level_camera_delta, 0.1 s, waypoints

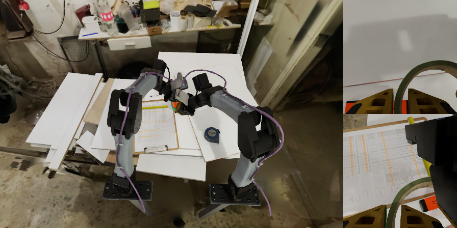R 33 718 512, -69 70 17, 17 -7 98, 10. L 48 718 589, 72 68 8, 11 1 -99, 10. Camera 849, 0 83 56, 100 0 0

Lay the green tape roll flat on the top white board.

R500498500498501498490 L500500500500498499513
